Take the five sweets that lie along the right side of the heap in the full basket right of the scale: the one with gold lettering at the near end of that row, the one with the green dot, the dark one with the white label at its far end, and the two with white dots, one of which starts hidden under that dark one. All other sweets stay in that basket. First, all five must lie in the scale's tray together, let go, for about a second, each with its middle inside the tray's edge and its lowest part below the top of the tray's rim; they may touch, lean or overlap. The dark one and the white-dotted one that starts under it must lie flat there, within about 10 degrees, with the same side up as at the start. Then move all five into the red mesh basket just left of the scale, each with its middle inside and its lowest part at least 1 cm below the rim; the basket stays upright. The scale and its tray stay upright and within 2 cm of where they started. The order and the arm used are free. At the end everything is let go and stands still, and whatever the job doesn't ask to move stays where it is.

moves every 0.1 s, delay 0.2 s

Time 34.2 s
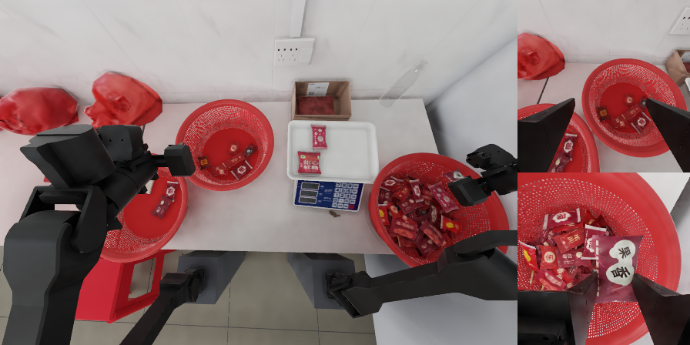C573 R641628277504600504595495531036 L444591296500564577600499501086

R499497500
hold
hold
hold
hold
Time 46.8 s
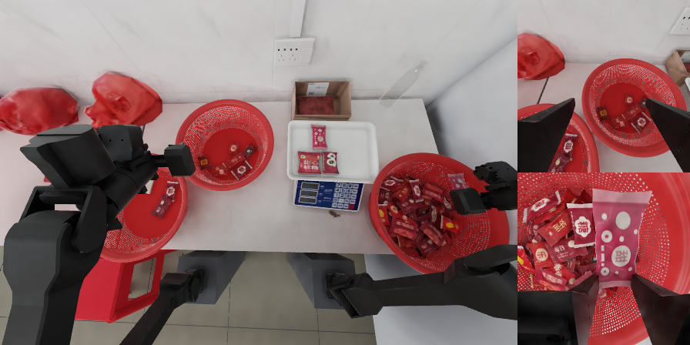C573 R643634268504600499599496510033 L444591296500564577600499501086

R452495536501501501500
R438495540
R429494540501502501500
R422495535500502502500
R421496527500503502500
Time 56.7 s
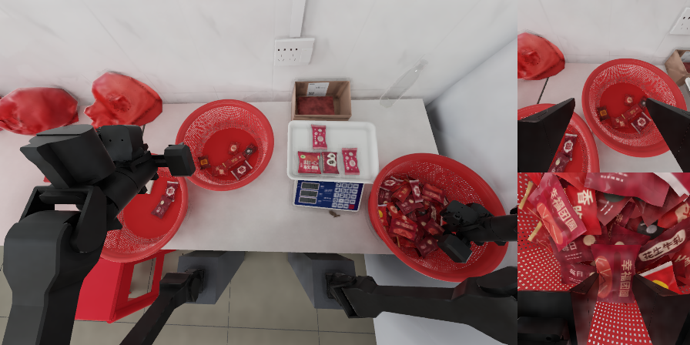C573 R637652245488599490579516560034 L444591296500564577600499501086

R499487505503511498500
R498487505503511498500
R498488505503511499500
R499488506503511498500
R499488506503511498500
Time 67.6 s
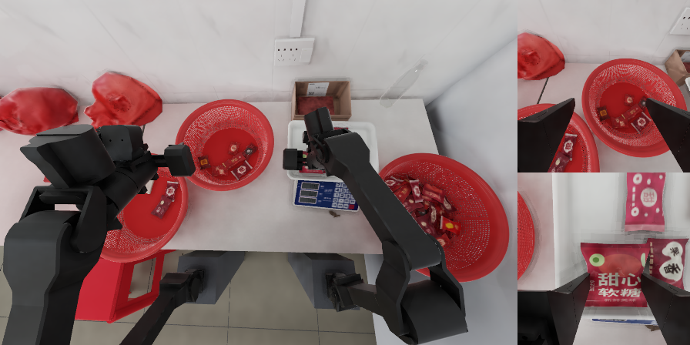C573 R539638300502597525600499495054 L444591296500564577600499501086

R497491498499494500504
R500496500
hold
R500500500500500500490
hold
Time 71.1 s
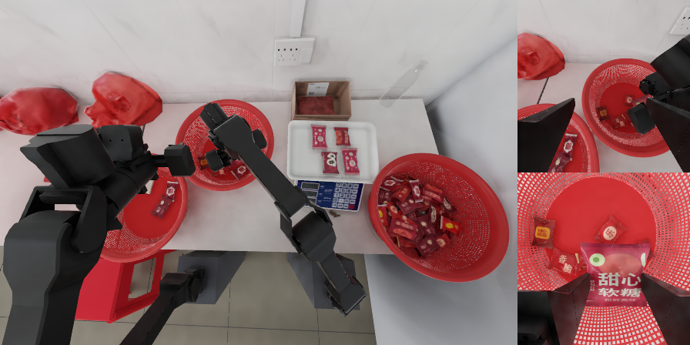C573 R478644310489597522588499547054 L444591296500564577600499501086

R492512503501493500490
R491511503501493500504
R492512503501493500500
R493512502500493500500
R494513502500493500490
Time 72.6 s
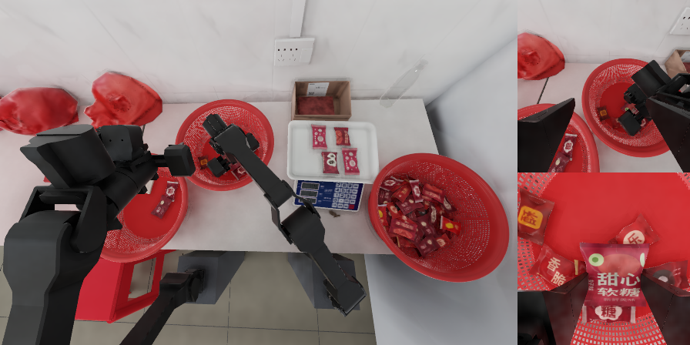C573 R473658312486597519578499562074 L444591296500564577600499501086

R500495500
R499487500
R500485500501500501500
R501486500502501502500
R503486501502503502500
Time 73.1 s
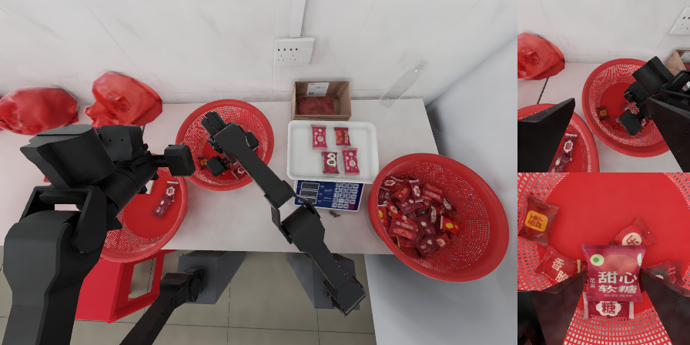C573 R473654312486597519578499562069 L444591296500564577600499501086

R505487501501505501500
R505487501500506501500
R506486501501506502500
R506486501501506502496
R506486502501507501500
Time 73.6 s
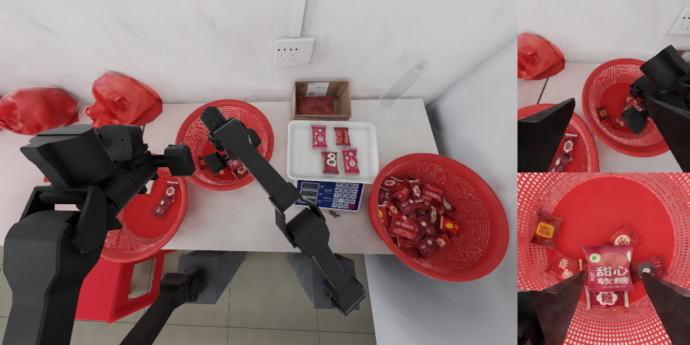C573 R474647312484596523583500556069 L444591296500564577600499501086

R506486501501507501500
R506486501502506502500
R507486502502506502500
R506487502502507502500
R506487501502506502495
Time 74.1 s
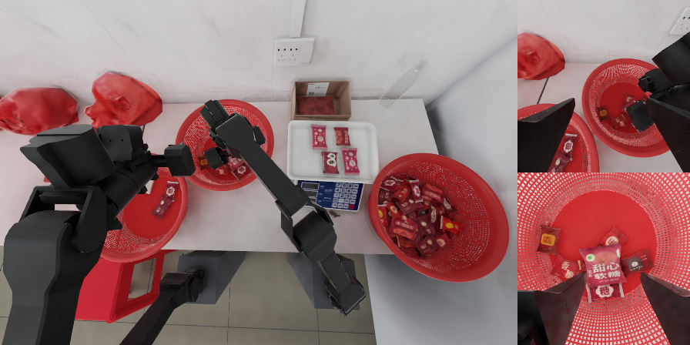C573 R477640313485595527588501547066 L444591296500564577600499501086

R506487500501506502495
R506487501502506502500
R506486502502506502500
R506486502502506502500
R506487501501506502500
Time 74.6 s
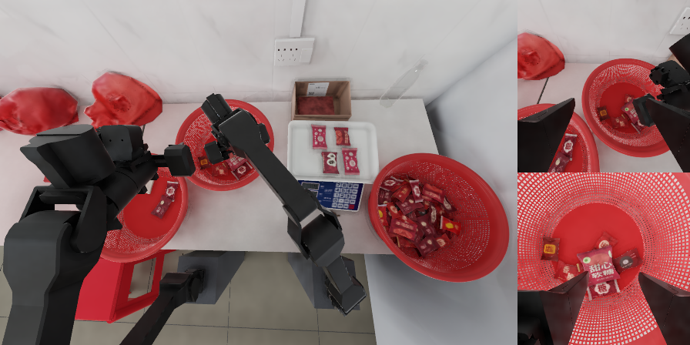C573 R480634314485594532593502537061 L444591296500564577600499501086

R506486501502507502500
R506486501502507502500
R506487501502506502494
R505487501501506502494
R503492501501504501500
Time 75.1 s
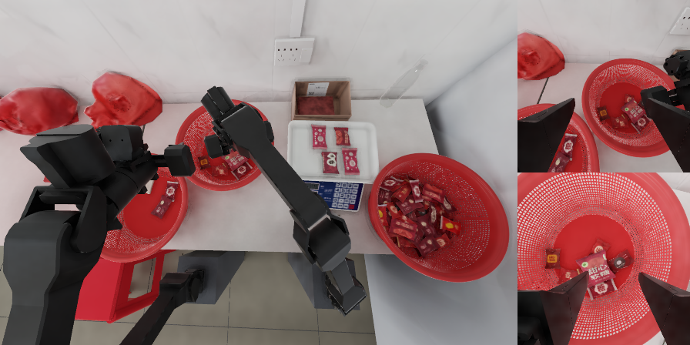C573 R483626315486592537596505526054 L444591296500564577600499501086

R501498500
hold
hold
hold
hold
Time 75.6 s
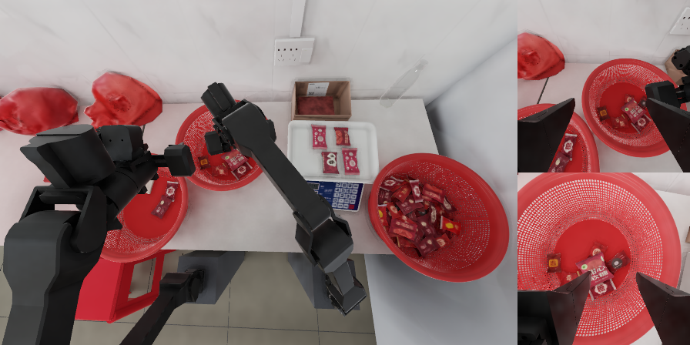C573 R484625315486592538597505523055 L444591296500564577600499501086

hold
R509502504499501500500
R533506514498504498500
R566511523496508496500
R591516526495511495500
R605519520493513496500
R607519510493514497500
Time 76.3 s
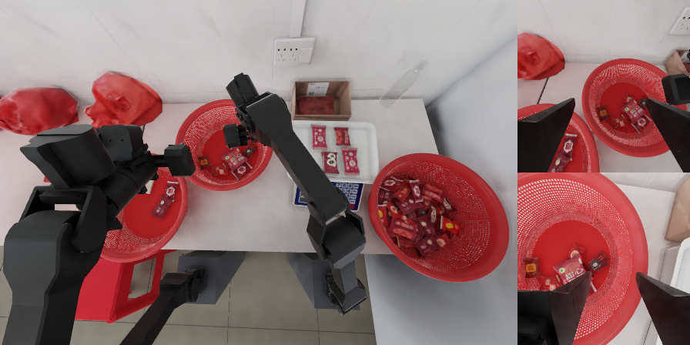C573 R512630323495594533599501511055 L444591296500564577600499501086

R598518500493513498500
R578514494494510499500
R548508494496506500500
R518503497
hold
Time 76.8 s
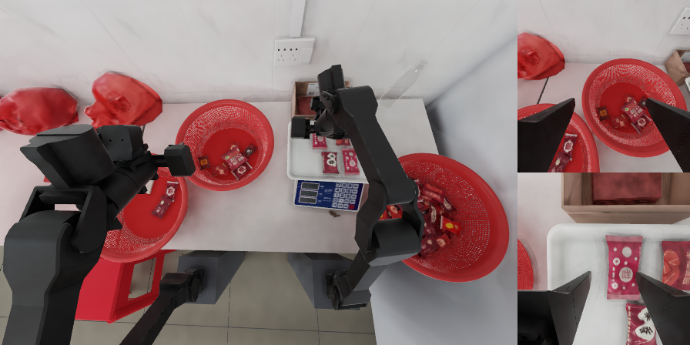C573 R550636323502597524600499494055 L444591296500564577600499501086

hold
hold
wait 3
R500505501
R501509502501501500500
R501512502
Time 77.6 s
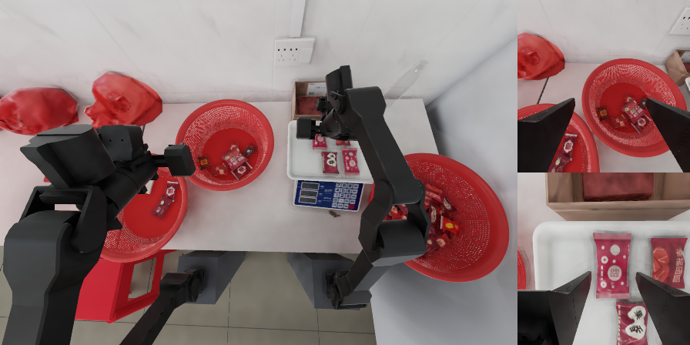C573 R550637323502597524600499494055 L444591296500564577600499501086

R501512503
R500510502
R500509502
R501505501
R500503500
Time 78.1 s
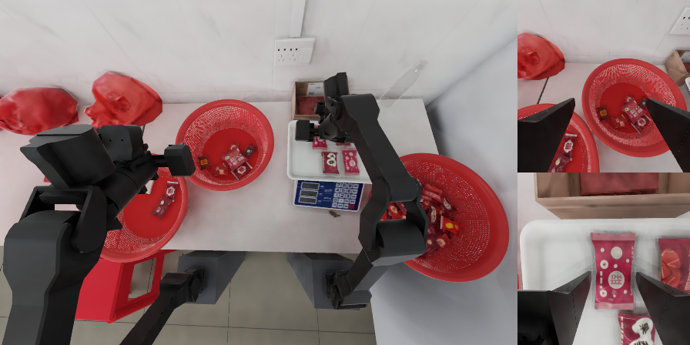C573 R550642324502597525600500493055 L444591296500564577600499501086

R500502500499500500473
R500501501499500499473
R500501500500500500487
R500500500500500500495
R500501500500500500495
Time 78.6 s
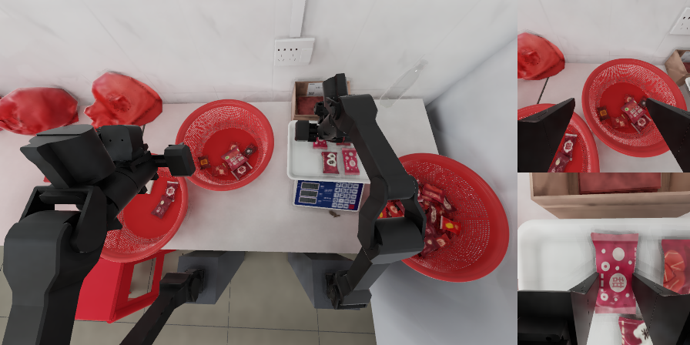C573 R550642324502597524600499493034 L444591296500564577600499501086

R500501500500500500495
R500495499500500500505
R500490497
R499486496
R499487496
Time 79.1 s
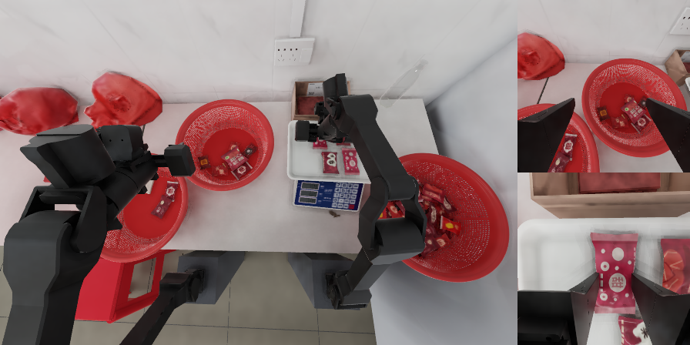C573 R550641324502597524600499493034 L444591296500564577600499501086

R497487497500496500500
R496487497500491499500
R496486496501489499500
R495486496501488500500
R494487497501489500500
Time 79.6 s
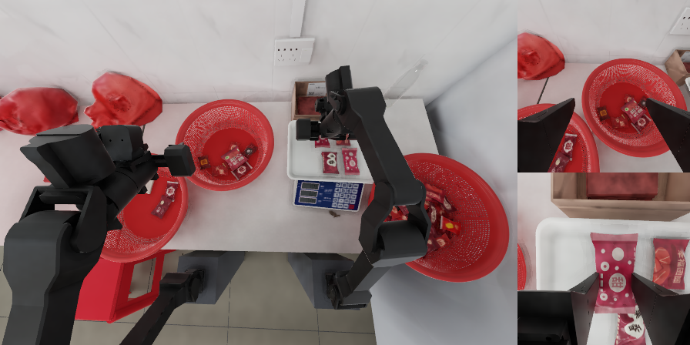C573 R549635322501597524600499503034 L444591296500564577600499501086

R494487496500489500500
R497492498500493500500
R498497499
R500500500
hold
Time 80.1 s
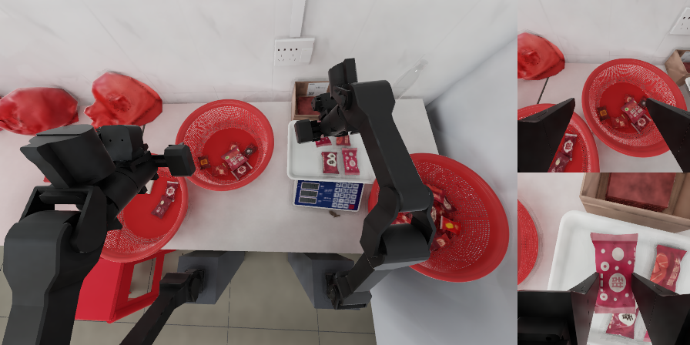C573 R547630321496597524599500517034 L444591296500564577600499501086

hold
hold
R491500502
R467500505501497500500
R436501506503494501500
R411502501503492501500
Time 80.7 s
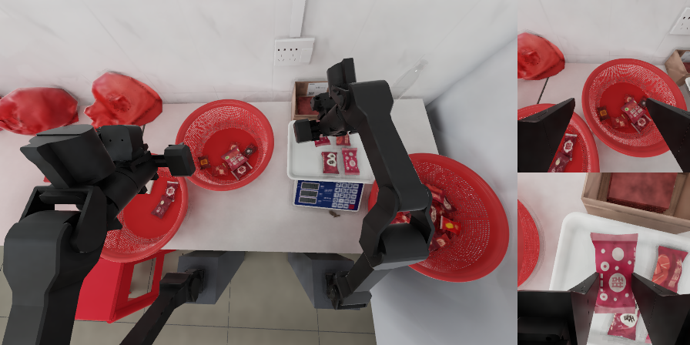C573 R538630322495597525598500519034 L444591296500564577600499501086

R396502493503491502500
R392503483503491503500
R401503476503492503500
R421503474502494502500
R452501481501496502500
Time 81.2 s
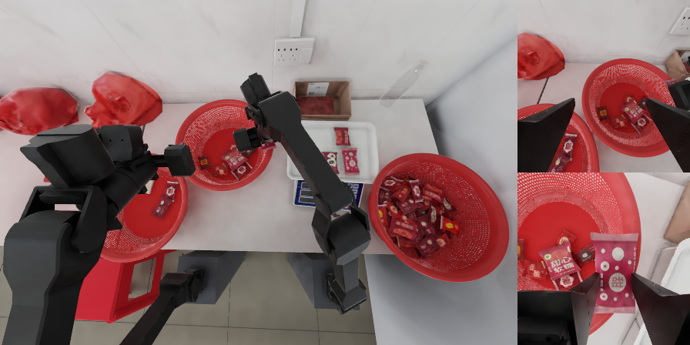C573 R488632315488595529594501534034 L444591296500564577600499501086

R482501492
R498500500
hold
hold
hold
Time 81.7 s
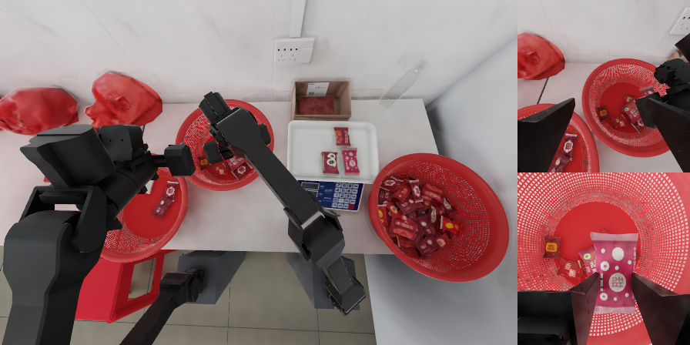C573 R481632312487595530593502536034 L444591296500564577600499501086

hold
R498505500500498499500
R496510500499495498500
R494513499499493498500
R494513499499493499500
R495513499498494499500
R495512498498493498500
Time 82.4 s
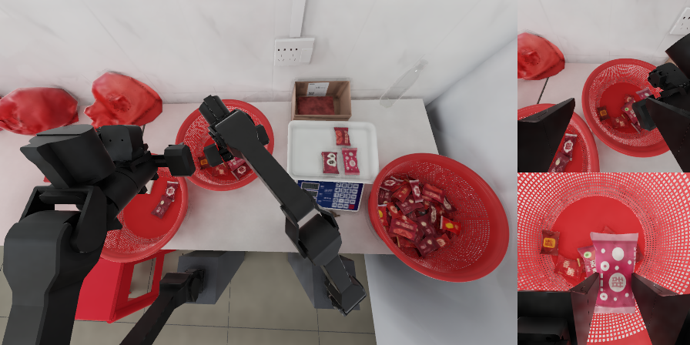C573 R479636311486595528590500543034 L444591296500564577600499501086

R495513499499493498500
R494512499499493498500
R494512499499494499500
R494512499499494499500
R495512499499494499500
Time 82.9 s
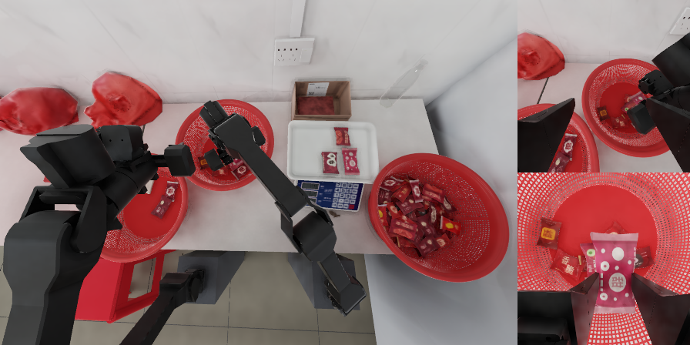C573 R477643311486596523585499553034 L444591296500564577600499501086

R495512499499493499500
R495513499499494499500
R496513499499495498500
R498514499498497498500
R499513500
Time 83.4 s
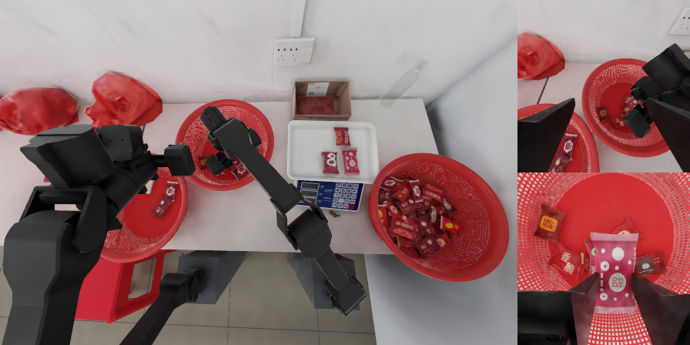C573 R474649310486597520579499561034 L444591296500564577600499501086

R499511499
R500509500499500499500
R501506500
R500502500
R499502499500500500517
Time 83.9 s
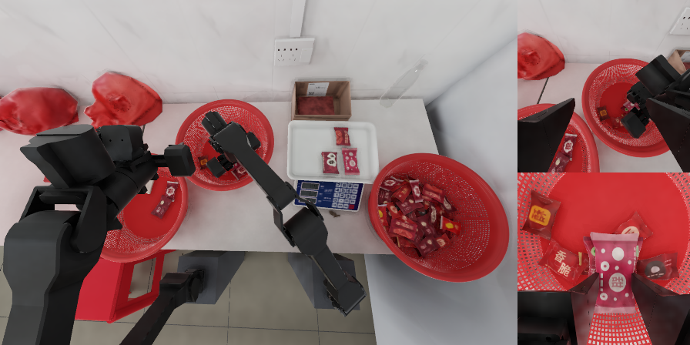C573 R474654310487598517578499562034 L444591296500564577600499501086

R500501500500500500517
R501500500500500500510
hold
R499495500
R500489501501500501500
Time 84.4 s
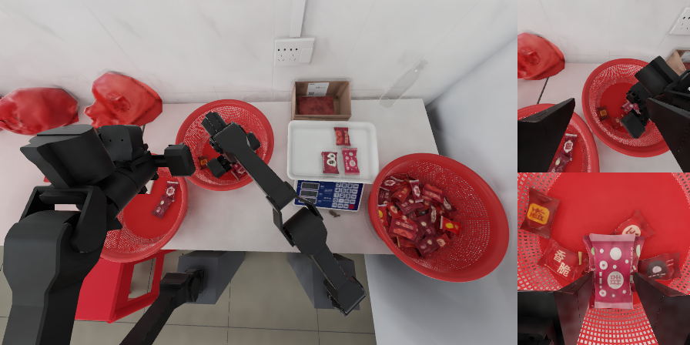C573 R474654310487598517578499562049 L444591296500564577600499501086

R501486500
R501486500502500501500
R503487500502504502500
R505487500501507502500
R506487500500509501500
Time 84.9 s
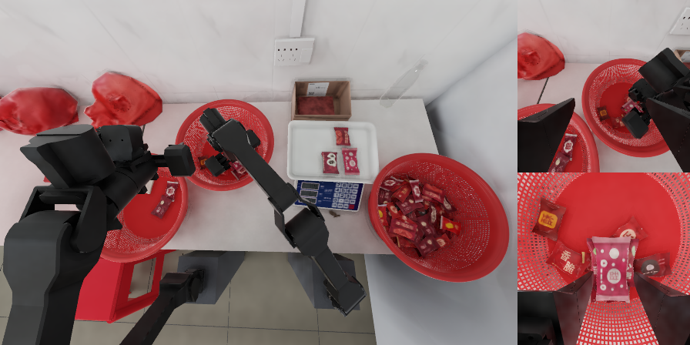C573 R474648310485597520579499561049 L444591296500564577600499501086

R507487500500509501500
R506486500501509501500
R506488500501509501500
R505488499501509501500
R506488499501509501500
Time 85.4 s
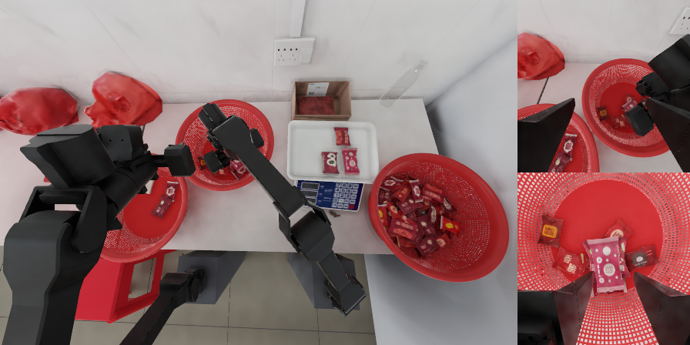C573 R477642310487596523588500548049 L444591296500564577600499501086

R506487500501509502505
R506487500501509502505
R507488500501509502500
R507487500502509502500
R506487499501509502500
